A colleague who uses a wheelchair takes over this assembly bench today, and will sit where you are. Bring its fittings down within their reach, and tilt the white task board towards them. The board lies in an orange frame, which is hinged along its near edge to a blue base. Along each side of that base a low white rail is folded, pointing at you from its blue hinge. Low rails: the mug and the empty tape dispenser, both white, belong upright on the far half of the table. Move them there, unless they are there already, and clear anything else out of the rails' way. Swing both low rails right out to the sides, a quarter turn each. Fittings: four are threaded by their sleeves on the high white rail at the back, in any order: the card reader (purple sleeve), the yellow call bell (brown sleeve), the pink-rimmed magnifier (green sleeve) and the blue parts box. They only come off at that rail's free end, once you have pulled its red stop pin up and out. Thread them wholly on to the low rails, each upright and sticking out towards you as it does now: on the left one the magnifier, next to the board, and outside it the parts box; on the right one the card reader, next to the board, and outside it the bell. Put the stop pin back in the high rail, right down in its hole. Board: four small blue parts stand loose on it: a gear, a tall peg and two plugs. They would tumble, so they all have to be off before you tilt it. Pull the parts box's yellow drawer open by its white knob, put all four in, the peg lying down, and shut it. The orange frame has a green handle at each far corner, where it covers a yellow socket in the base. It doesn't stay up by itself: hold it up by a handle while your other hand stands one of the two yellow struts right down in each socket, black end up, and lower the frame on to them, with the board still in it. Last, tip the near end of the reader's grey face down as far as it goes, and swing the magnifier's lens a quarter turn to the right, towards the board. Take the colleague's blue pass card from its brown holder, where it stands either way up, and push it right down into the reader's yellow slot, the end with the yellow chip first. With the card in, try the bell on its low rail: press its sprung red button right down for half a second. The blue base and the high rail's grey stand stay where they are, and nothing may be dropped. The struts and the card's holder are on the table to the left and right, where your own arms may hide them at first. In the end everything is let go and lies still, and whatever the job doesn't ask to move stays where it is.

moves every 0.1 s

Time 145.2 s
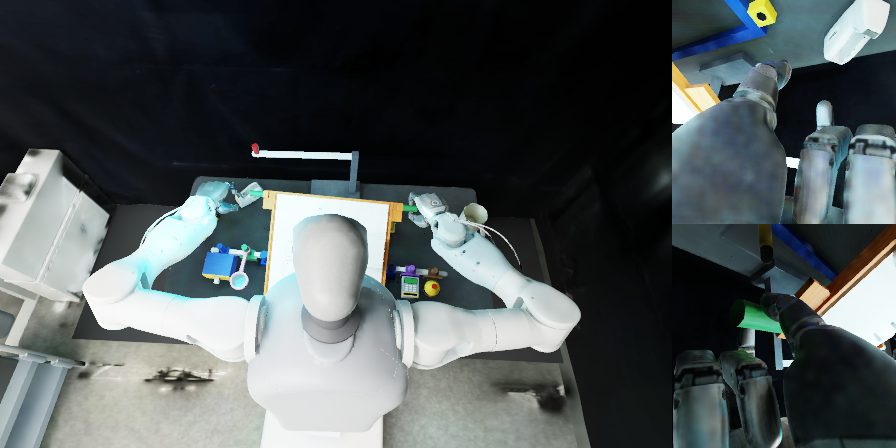C561 R568766410479588542490541409019e624711303 L414775423521594527471480594040e377705318

L465541498488478499492
L465541499488478499495
L466541500489478498500
L466541499489478498500
L466540499489478498500
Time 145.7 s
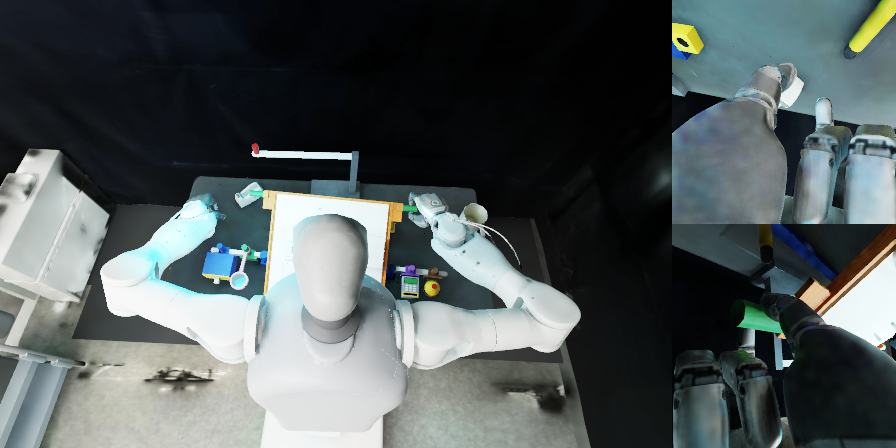C561 R568766410479588542490541409019e624711303 L394796424515598513434500575032e381710326

L466539499488478498500
L473532499490483499500
L481524500493487499500
L491513500497493500500
L499503501
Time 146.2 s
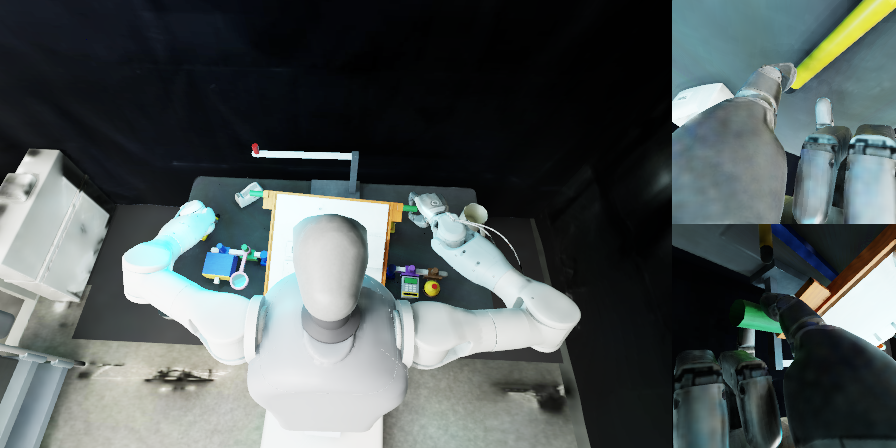C561 R568766410479588542490541409019e624711303 L384809424514599504418509557032e386715335

hold
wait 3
L500507500
L501514500
L502515499500500499494
L502512500500500499494
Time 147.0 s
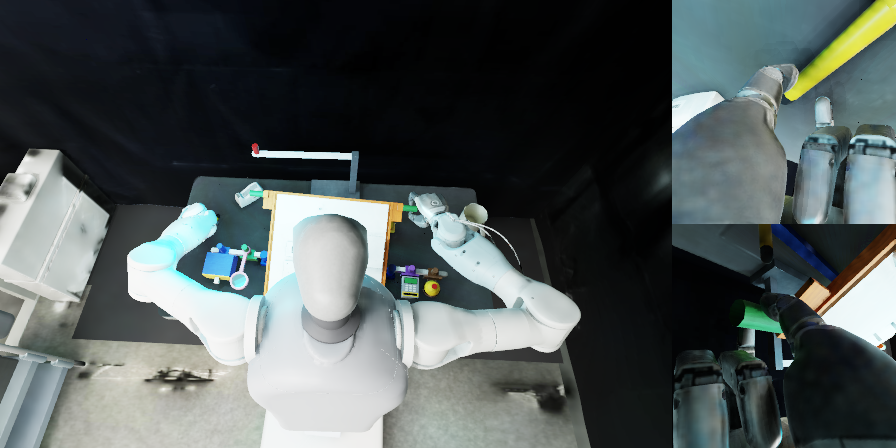C561 R568766410479588542490541409019e624711303 L384813424514599504418509557028e388717336

L501509500
L501508500
L500506500500500500483
L501503500500500500483
L501501500500500500489e502496504
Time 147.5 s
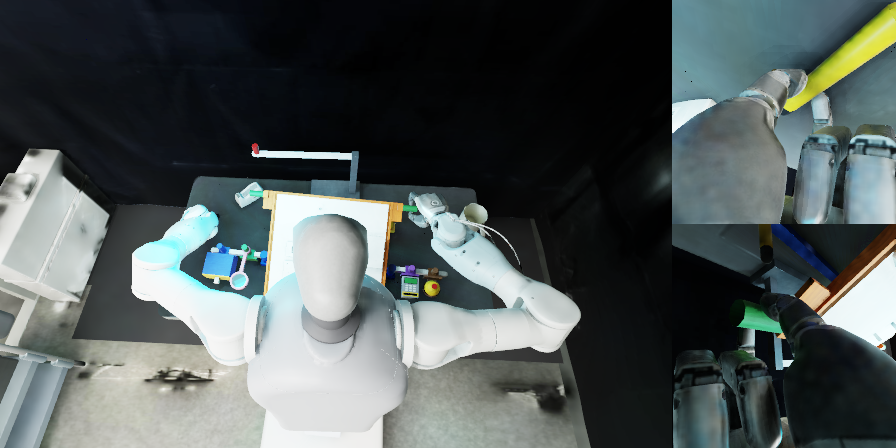C561 R568766410479588542490541409019e624711303 L384816424514599504418509557014e389719337

L501501500500500500489e502496504
L501501500500500500490
hold
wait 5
L500495500500502500490
L500489500500504500490
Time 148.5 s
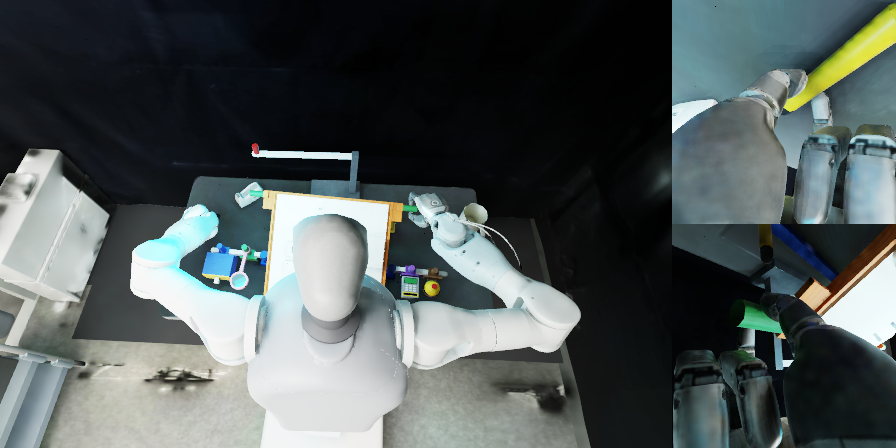C561 R568766410479588542490541409019e624711303 L385815424514599503419509558014e389717338

L497491501501511501490
L497497502502518502490
L496499502502521502490
L496499502502523502490
L495500502502524502490
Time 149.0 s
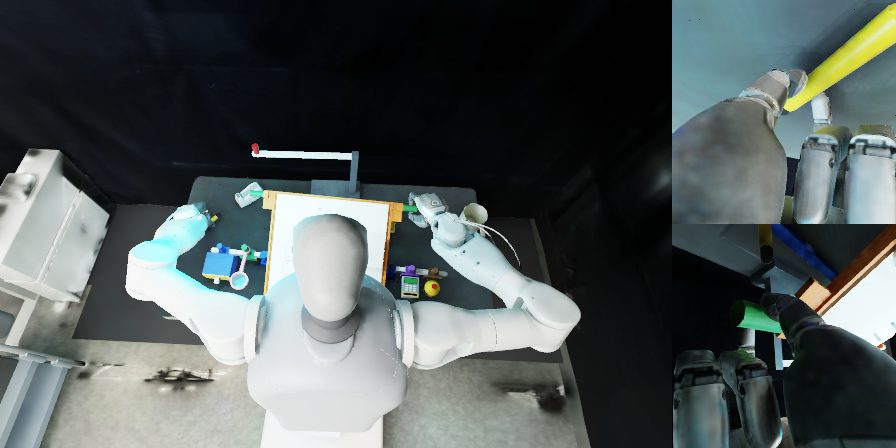C561 R568766410479588542490541409019e624711303 L383813425512599502445505584014e388716337

L496500503503524502490
L497500503503524502490
L497500502502525502490
L497500503502524502490
L497501503502522502490
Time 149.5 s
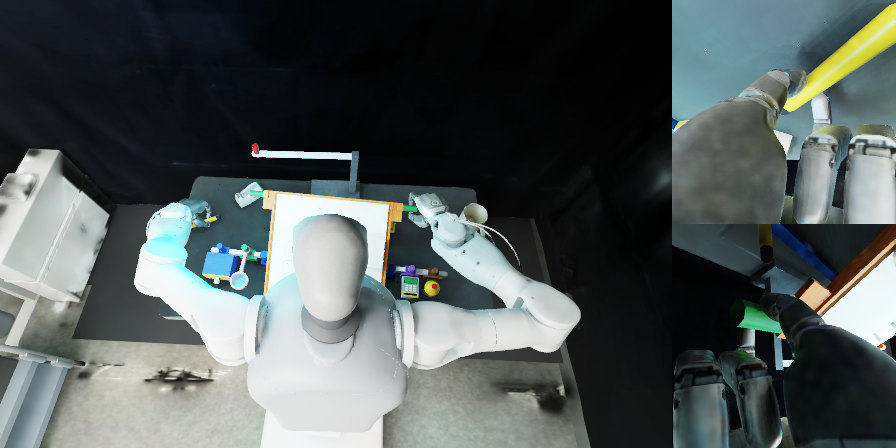C561 R568766410479588542490541409019e624711303 L380813426509600502488499599014e392720341

L498502502501516501490
L499504501501512501490
L500506501501507501490
L501508501
L501505501500500499516
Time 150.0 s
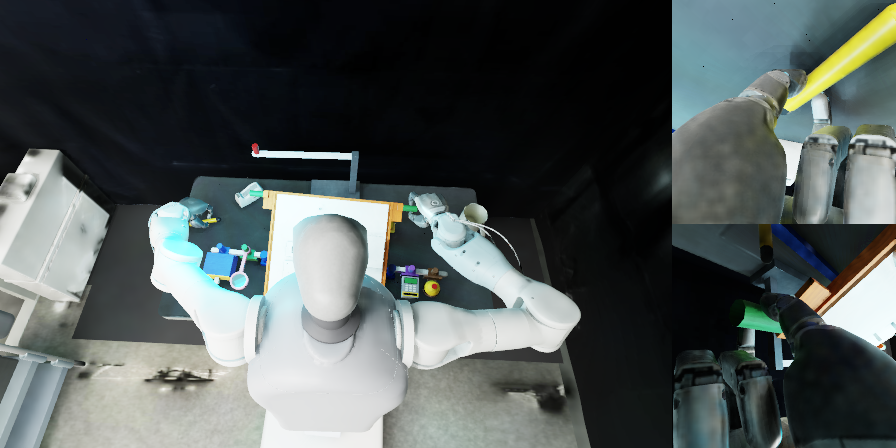C561 R568766410479588542490541409019e624711303 L380816427508600502502498600014e398727344

L501501500500500499516
L501500499500500500513
hold
hold
hold
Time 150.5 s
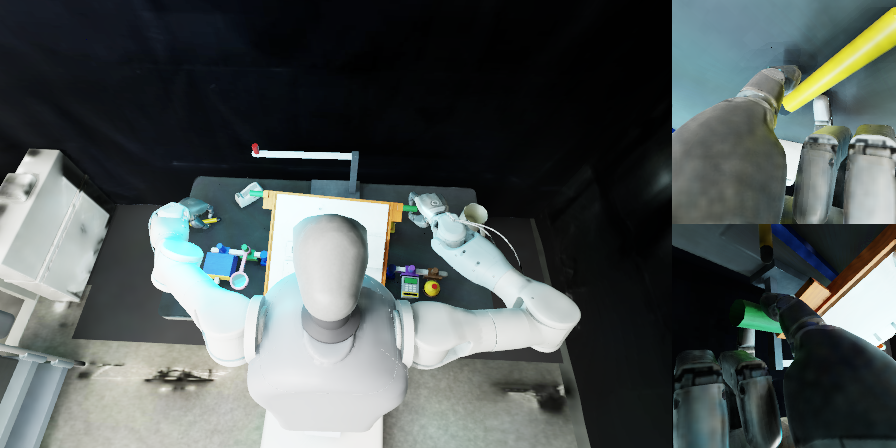C561 R568766410479588542490541409019e624711303 L380816426509600502502498600024e397726344

hold
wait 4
L499492500500499503500
L499484500499499506500
L496486500498496513500
L496494500497494519500
